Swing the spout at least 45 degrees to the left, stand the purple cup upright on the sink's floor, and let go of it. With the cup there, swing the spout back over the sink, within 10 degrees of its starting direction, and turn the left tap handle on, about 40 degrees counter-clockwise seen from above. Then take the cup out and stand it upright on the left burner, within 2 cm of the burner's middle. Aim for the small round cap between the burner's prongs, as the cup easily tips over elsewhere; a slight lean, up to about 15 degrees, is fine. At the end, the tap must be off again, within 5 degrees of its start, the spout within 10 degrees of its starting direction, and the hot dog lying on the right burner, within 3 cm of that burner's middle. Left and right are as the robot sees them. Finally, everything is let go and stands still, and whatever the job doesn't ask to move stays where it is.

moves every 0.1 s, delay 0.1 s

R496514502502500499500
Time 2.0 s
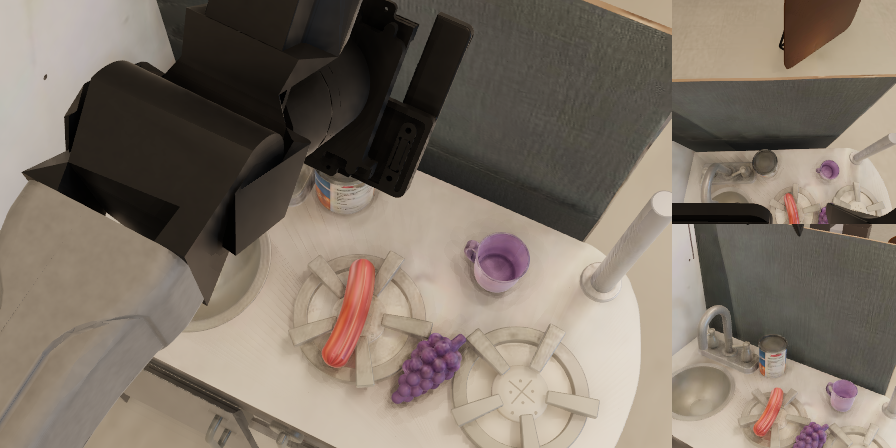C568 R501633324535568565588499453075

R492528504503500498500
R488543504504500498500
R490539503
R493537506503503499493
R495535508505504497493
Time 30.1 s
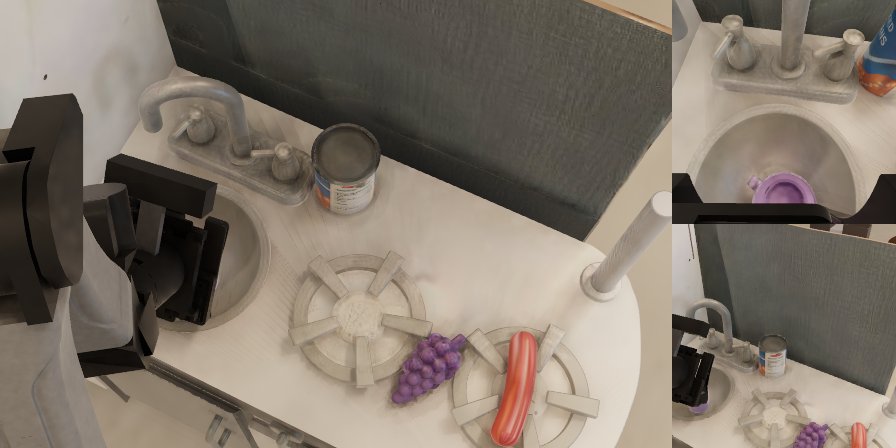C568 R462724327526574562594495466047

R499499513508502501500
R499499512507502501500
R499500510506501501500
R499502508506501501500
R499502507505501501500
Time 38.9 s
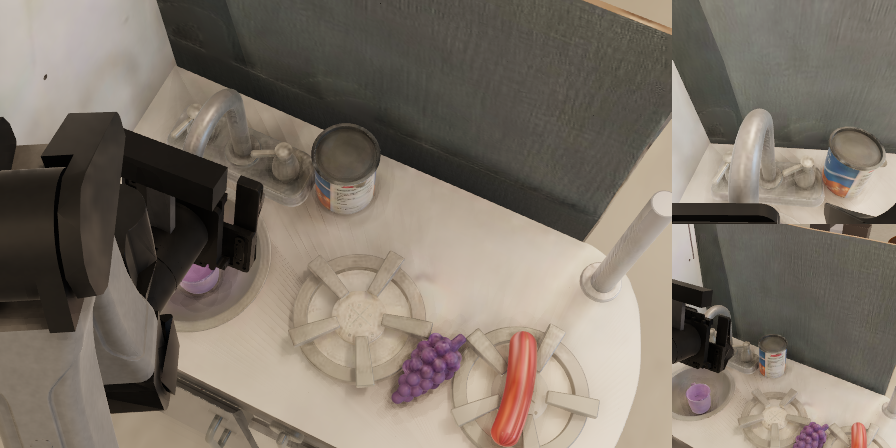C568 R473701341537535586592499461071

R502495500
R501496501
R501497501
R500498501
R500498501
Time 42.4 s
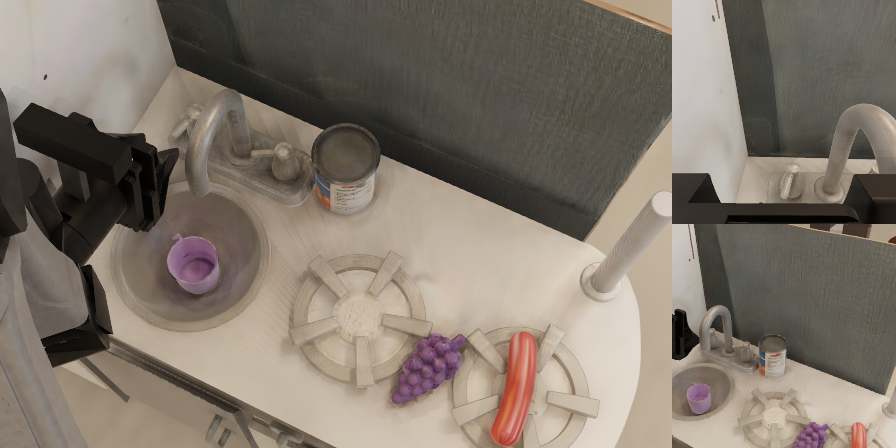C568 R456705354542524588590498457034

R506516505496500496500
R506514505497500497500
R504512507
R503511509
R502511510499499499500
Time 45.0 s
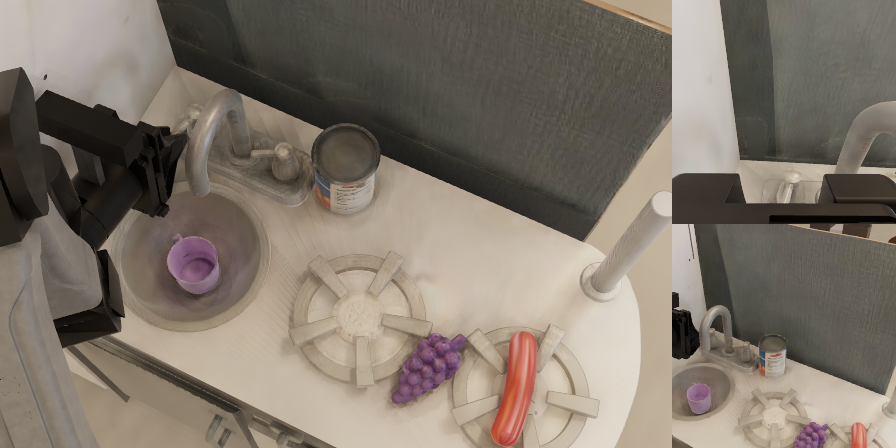C568 R459710359544523587590494456017

hold
R503501498499501500500
R505501497499502500500
R507501495499503500500
R508501494499504500500
R510501493499505500500
R511501492499507500500
R513501492499509500500
R514501491499510500500
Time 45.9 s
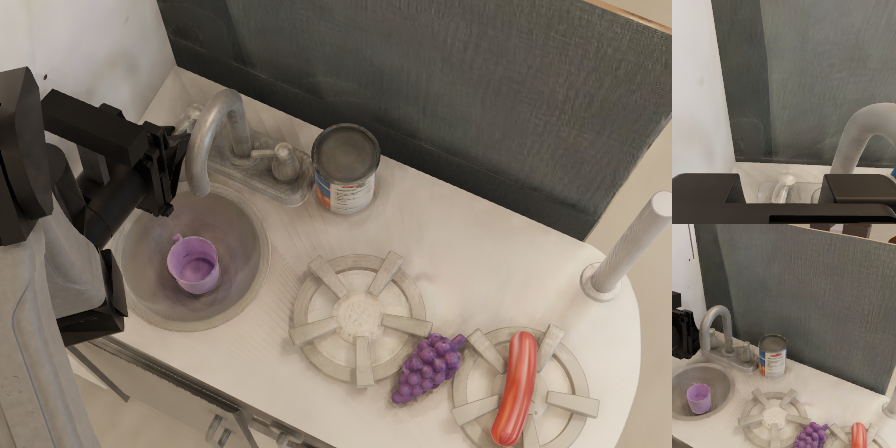C568 R460710359545523586589493455017

R512501492499509500500
R511502493499508501500
R509502493499507501500
R508502494498506501500
R507502494498505500500
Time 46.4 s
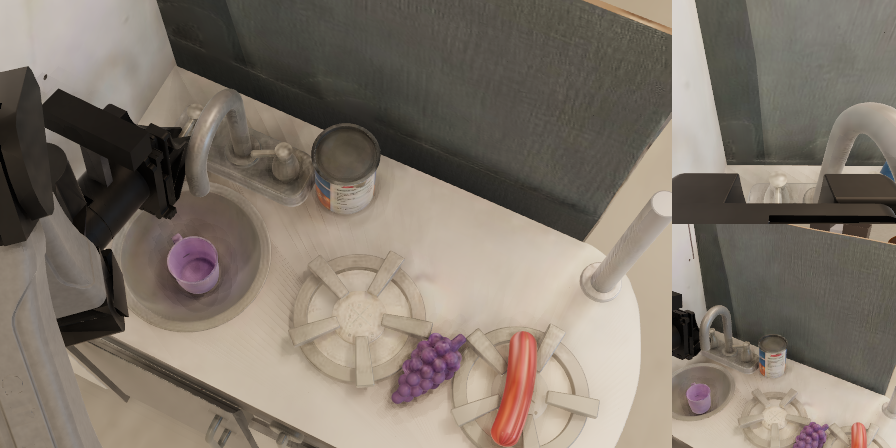C568 R462709359549522584587494451017

R506502494498505500500
R506502495498504500500
R504502496498503500500
R502500498
hold
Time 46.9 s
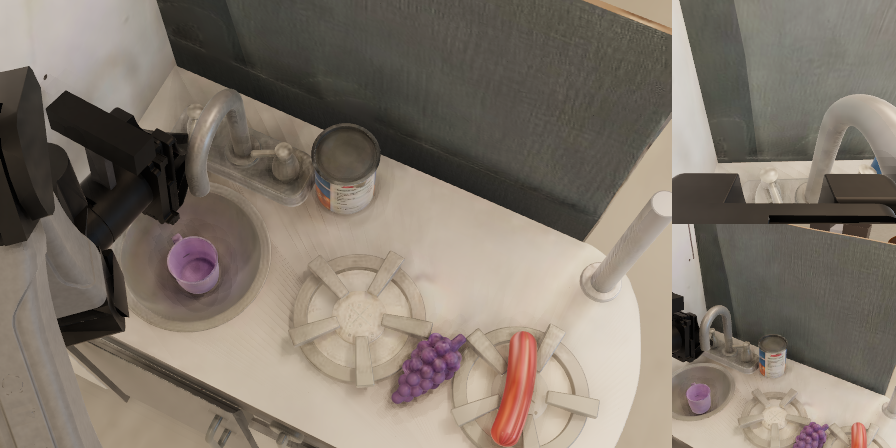C568 R463710357552523582585493448017

R499496501
R498495503
R498494503
R498495503
R498496502
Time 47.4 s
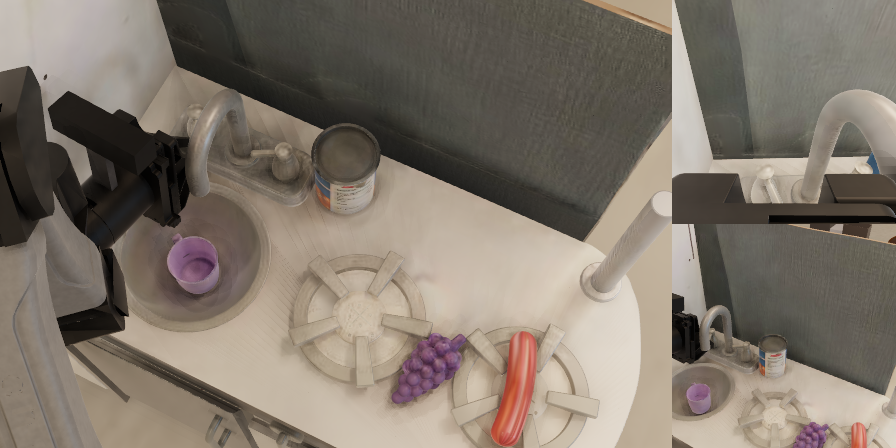C568 R464711356553525581584491447017

R498496502
R499496502
R499496502
R499496503
R499497503
R499499502
hold
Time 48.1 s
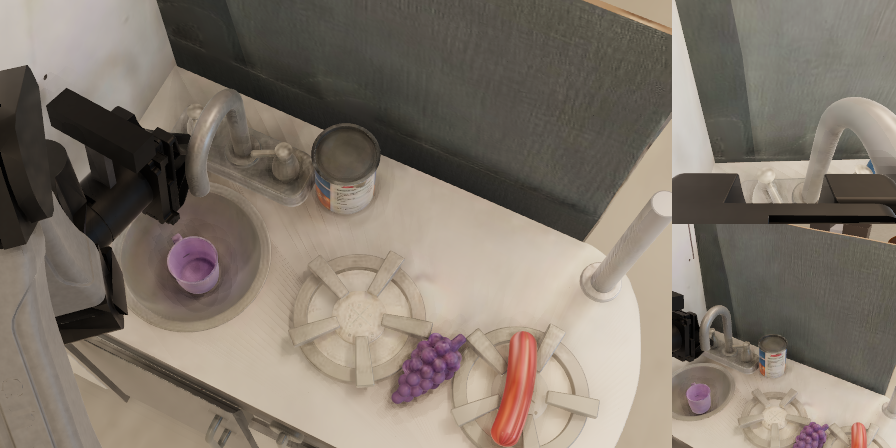C568 R464710357553524581584492447017

hold
hold
R499502500
R500503499
R500503499
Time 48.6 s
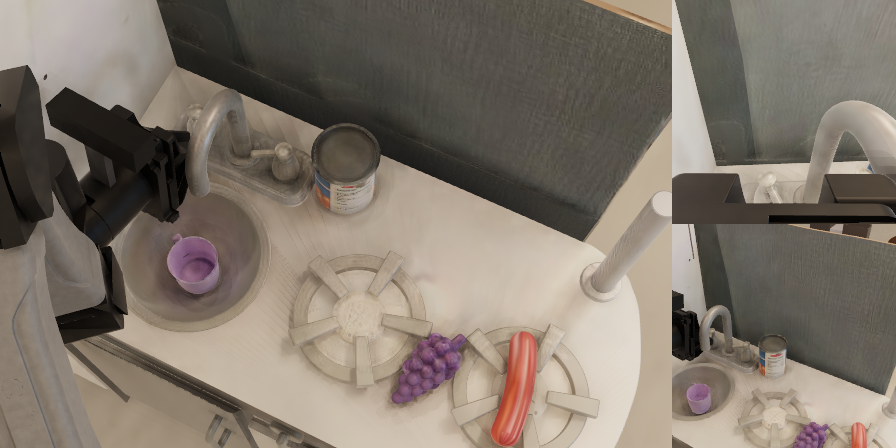C568 R463709357553523582585493447017

R496503500499498500500
R493503501
R491503502499497500500
R489503503499496500500
R491503503499497500500
R488503504499495500500
R486503505499494500500
R487503505499494500500
R487502506499493499500
R486502508500492499500
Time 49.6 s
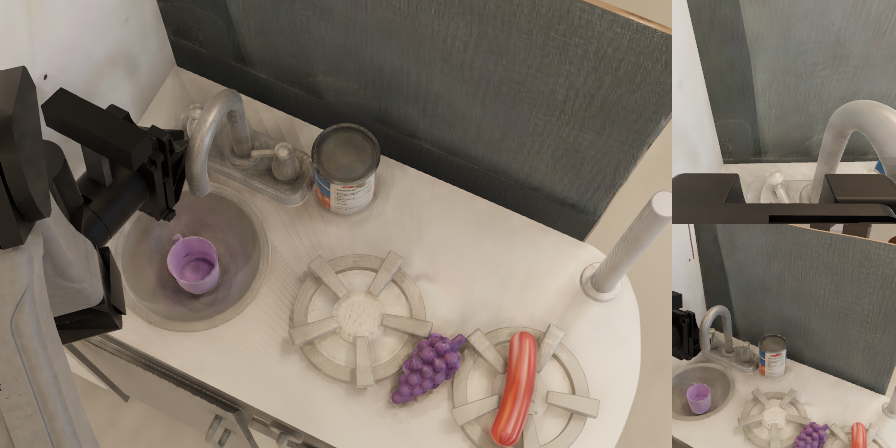C568 R462709358550523583586494449017

R487502508500493499500
R489502507500494499500
R491503505499495499500
R492504503499496499500
R493504502499497499500
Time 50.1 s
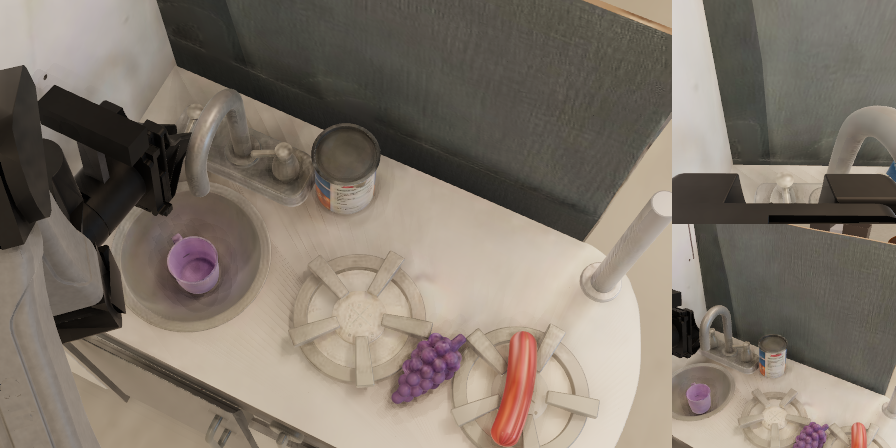C568 R460709359547523585588495453017

R494504502499497499500
R494504502
R496504500
R498504499
R499503499
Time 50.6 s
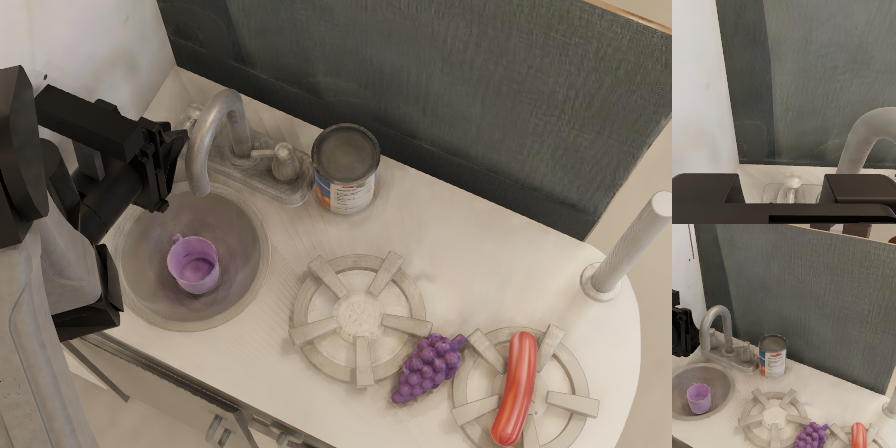C568 R459709360545523587589494455017

R500502499
hold
hold
hold
R500501500
R499501500
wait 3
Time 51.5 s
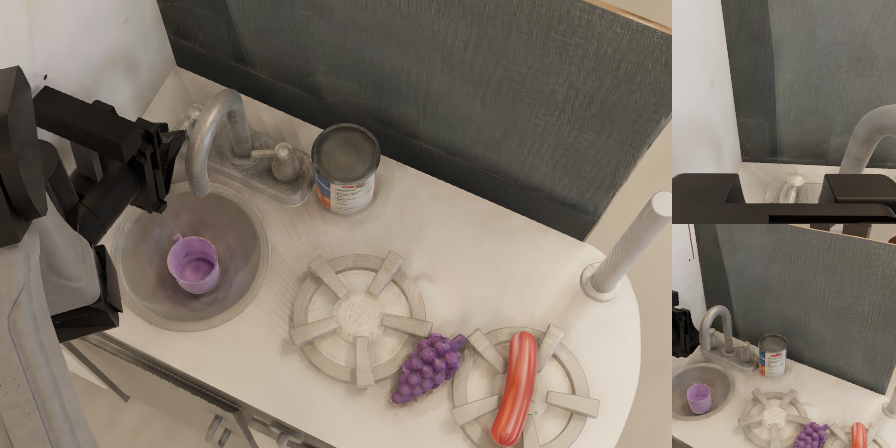C568 R458709360544523587590494456017

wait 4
R500502499
hold
R501502499
R501502499
R501502499
hold
hold
R501501499499501500513
R501501499499501500513
R501500499500501500506
hold
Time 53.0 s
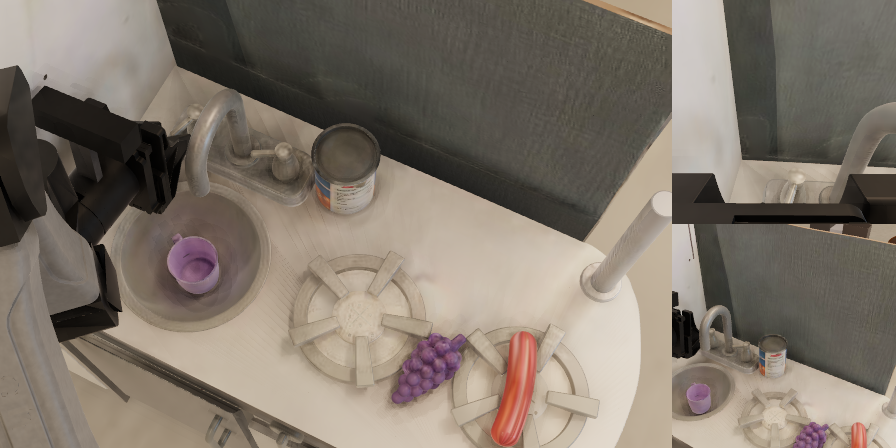C568 R458710360544524587590493456031

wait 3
R499498493
R498497485
R495496471
R492494461
R492490459499502506500
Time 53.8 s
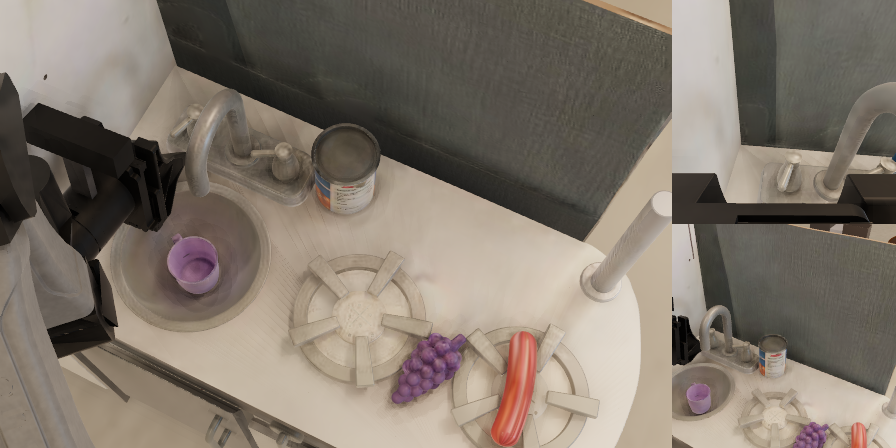C568 R457712353543527586590489458030

R492485461497503512500
R495481474499504513500
R499486476496501513506
R502499470490496511506
R506508463484488509513
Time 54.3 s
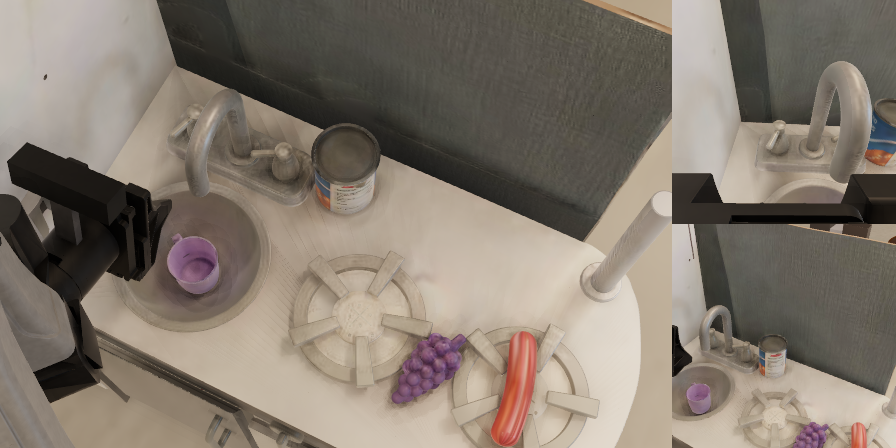C568 R454709340541536584591495458035

R506509467483483508510
R506508473484480508515
R503507474485476507509
R500507475485473506515
R499508475484471505509
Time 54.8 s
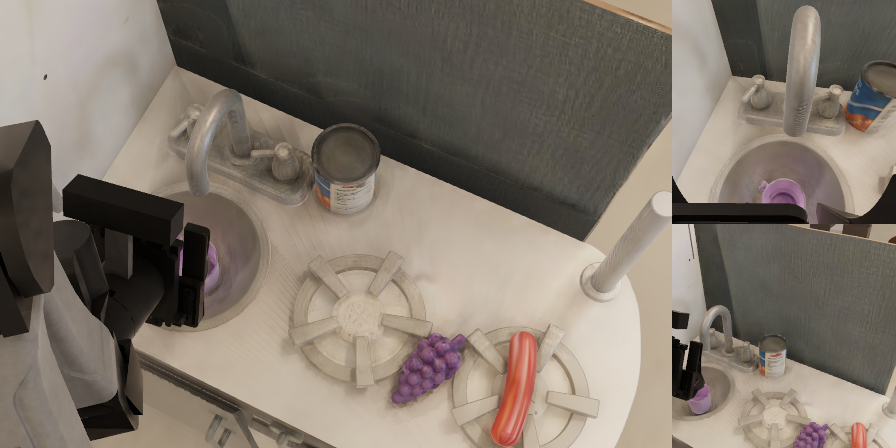C568 R461712327526556579596496472059

R497513486487474504509
R495518494490477504500
R492524504493483503500
R492525512496488502500
R494517512499492501500
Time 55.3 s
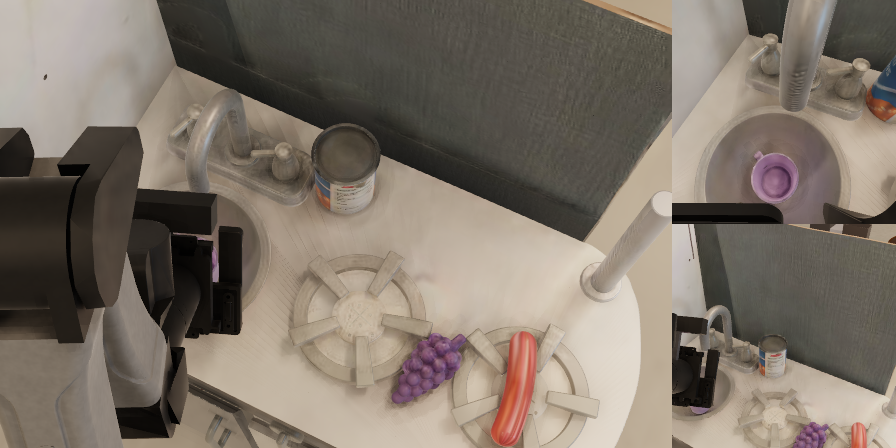C568 R463719324507568573600498492069

R496510514501494501500
R498505515503495501500
R499505517504496500500
R500504514503497500500
R500502513504498500500
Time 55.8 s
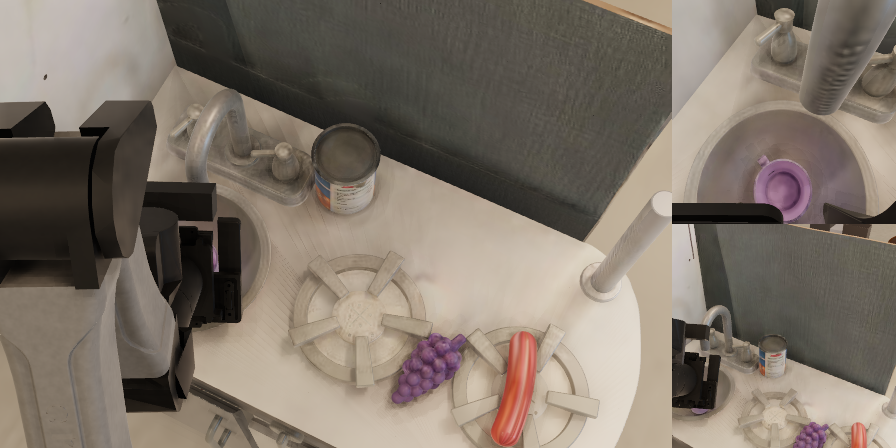C568 R462726327504571570600498496069

R500500514504498500500
R500500514504498500500
R501500514504498500500
R501500512504498500500
R500499509503498500500
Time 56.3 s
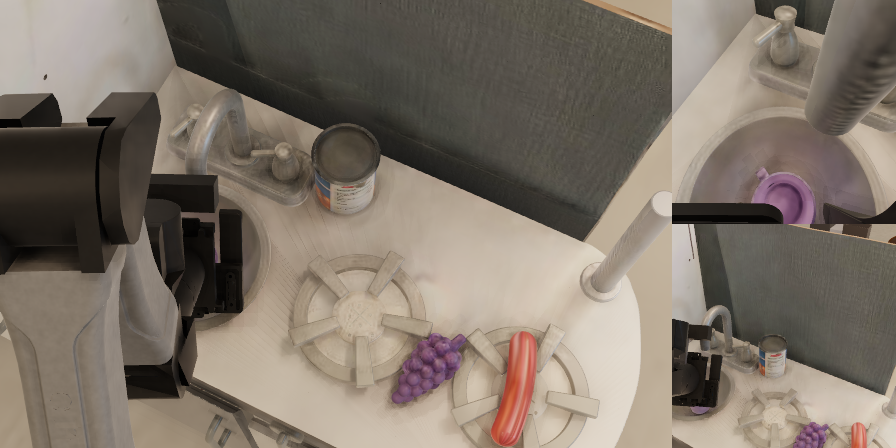C568 R462728330504570571600498496069

R500498506503498500500
R500496506504498500500
R500496506503498500500
R501495506504498500500
R500494507504498500500
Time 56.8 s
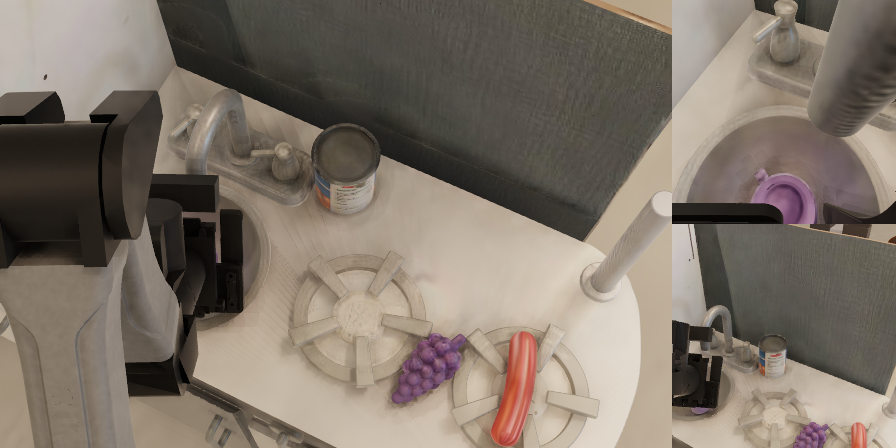C568 R462729331504571570600498496069

R500494507504498500500
R500496505503498501500
R501497503
R500498502
R500500500
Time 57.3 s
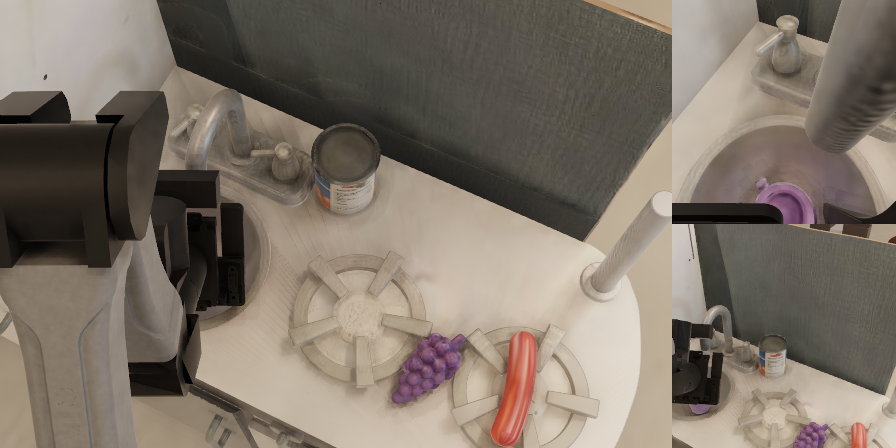C568 R462728332502568573600499498069

hold
hold
hold
hold
R500501499499501500472
